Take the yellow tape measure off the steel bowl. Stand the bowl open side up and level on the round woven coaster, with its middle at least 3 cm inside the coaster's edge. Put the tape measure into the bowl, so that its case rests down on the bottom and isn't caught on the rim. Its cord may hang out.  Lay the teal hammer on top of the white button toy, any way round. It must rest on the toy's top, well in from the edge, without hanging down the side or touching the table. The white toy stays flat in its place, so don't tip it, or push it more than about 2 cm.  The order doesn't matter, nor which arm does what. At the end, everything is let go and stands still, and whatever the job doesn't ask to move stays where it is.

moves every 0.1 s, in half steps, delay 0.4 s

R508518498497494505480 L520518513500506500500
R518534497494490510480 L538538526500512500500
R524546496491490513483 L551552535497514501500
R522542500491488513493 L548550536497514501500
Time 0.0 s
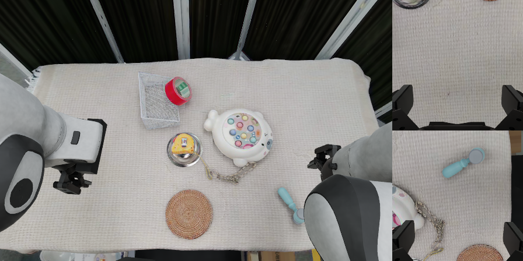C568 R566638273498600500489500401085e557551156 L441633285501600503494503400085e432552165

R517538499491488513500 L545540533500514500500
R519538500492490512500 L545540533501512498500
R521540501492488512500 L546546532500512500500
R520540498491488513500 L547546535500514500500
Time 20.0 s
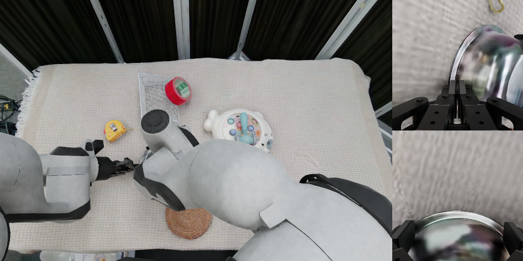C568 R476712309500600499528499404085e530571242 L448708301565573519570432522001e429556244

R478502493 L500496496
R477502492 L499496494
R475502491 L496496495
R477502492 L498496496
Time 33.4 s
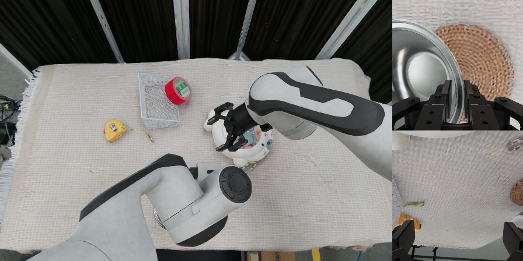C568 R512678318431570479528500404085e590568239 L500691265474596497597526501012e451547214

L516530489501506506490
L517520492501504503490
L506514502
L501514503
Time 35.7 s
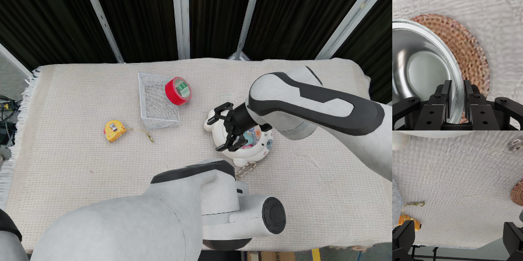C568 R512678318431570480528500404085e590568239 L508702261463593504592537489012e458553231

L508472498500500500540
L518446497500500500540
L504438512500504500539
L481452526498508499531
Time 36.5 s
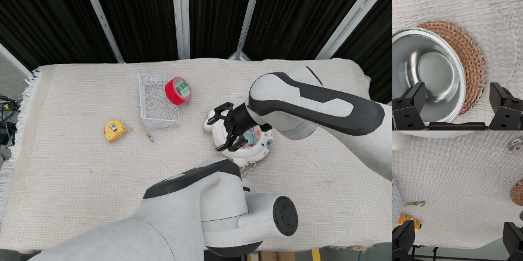C568 R512678318431570480528500404085e590568239 L510692262464593506592537487067e456550223

L467498529498506496500
L459500535498510496500
L440500549497512493500
L460502529499508494500
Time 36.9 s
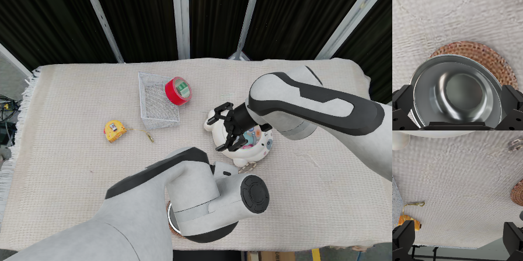C568 R512678318431570480528500404085e590568239 L499691271468595505592533479085e452547218

L468500525499508494500
L462498530498510496500
L440496549497512493500
L460502534498508496500
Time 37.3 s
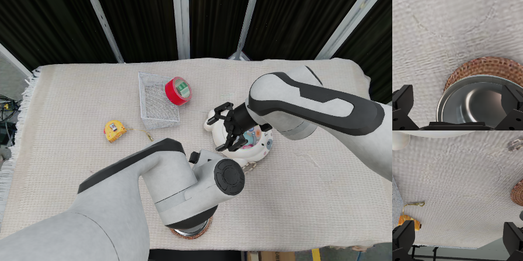C568 R512678318431570480528500404085e590568239 L491691279471596505592529473085e449547218

L469502526498508496500
L465500530498510496500
L440500549497510493500
L458500532499506494500
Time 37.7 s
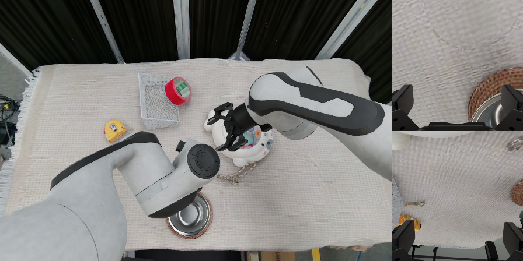C568 R512678318431570480528500404085e590568239 L482691286475597506591525466085e447546218

L471502524498508496500
L467500529496512495500
L442500551497512493500
L460502534499506494500
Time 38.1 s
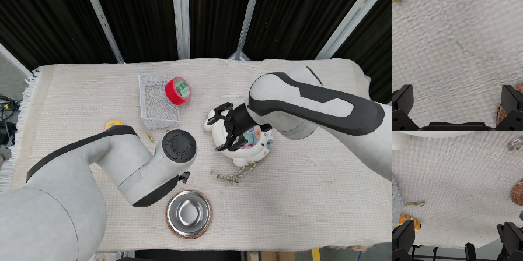C568 R512678318431570480528500404085e590568239 L473690294478597506589522460085e444546219

L472504525498506496500
L468500532496510495500
L442498551495512492500
L458502532497508493500
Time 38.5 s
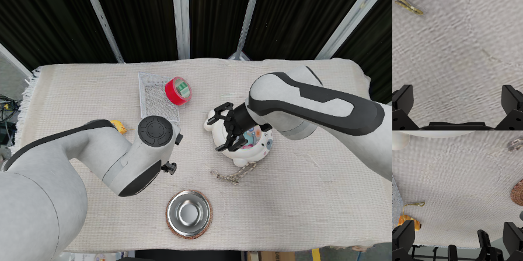C568 R512678318431570480528500404085e590568239 L464690301482598506587519454085e442547222

L473502528498508496500
L470500533498510496500
L442500551497510493500
L457504530496506495500
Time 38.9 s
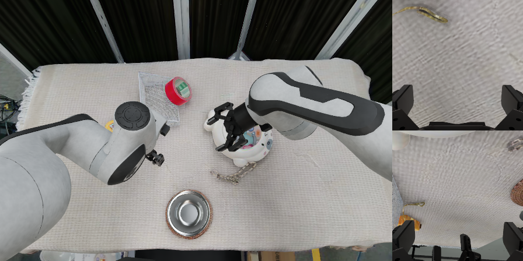C568 R512678318431570480528500404085e590568239 L456690308486599505584515448085e439548225

L471502527498508496500
L471498534498512496500
L443498549497510493500
L458502532496506495500
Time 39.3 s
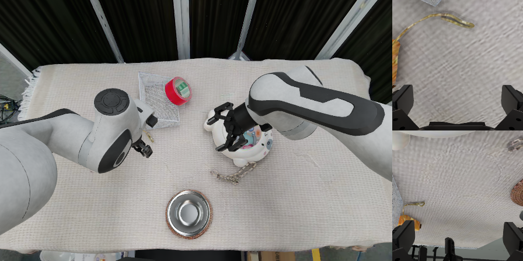C568 R512678318431570480528500404085e590568239 L447690315489599504581511442085e437549230

L470502528496508495500
L470498533496510495500
L448498545497510493500
L459504531499506494500
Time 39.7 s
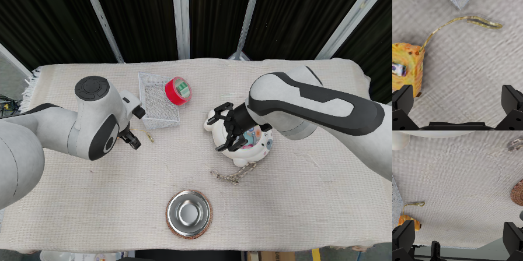C568 R512678318431570480528500404085e590568239 L438690323492600503577508437085e434551234

L479502522498506496500
L485498519498506496500
L475498524498506496500
L477502518498504496500
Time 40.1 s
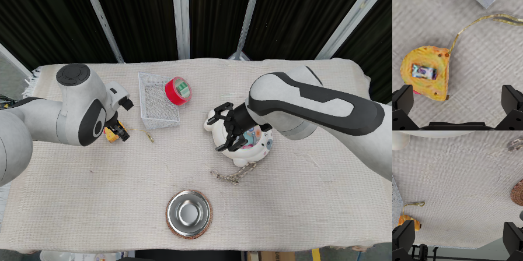C568 R512678318431570480528500404085e590568239 L430690330496600502573504432085e430553238

L485502512498504496500
L491498511
L489498510
L489502510498502499500
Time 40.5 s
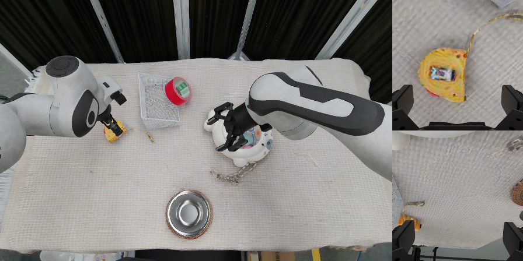C568 R512678318431570480528500404085e590568239 L426690334498600501570502429085e428555241

L489502510
L489500510498504499500
L492500505
hold
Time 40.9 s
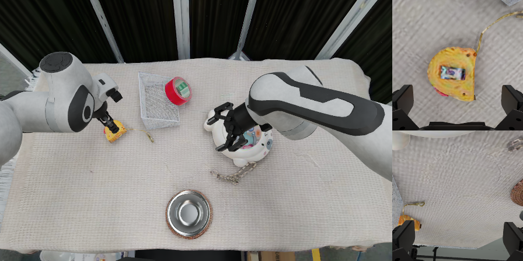C568 R512678318431570480528500404085e590568239 L423690336499600500569501427085e426556243

hold
hold
hold
L503524499
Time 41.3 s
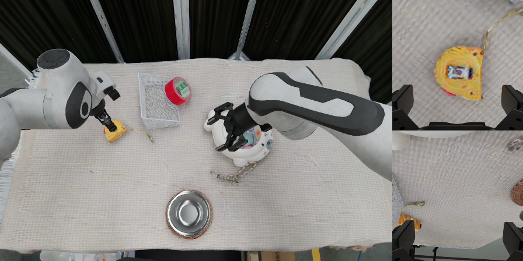C568 R512678318431570480528500404085e590568239 L422690338499600500567500426085e425557244

L503548499
L503542502
L501534503
L498522503502502501500
L500532500
L499526502
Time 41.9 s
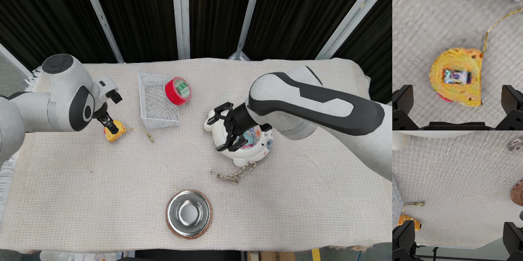C568 R512678318431570480528500404085e590568239 L422696337500600499567499426085e425559247

L499514502
L499510502
L498516499
L499518502
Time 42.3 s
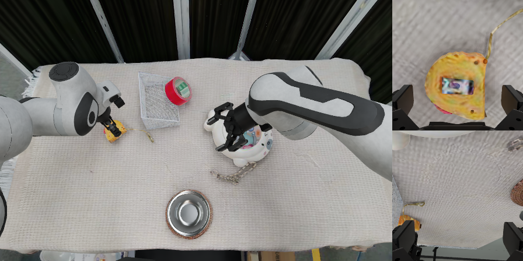C568 R512678318431570480528500404085e590568239 L422702337501600500567499425085e423562250

L499514502
L499514502
L499514502
L499508502
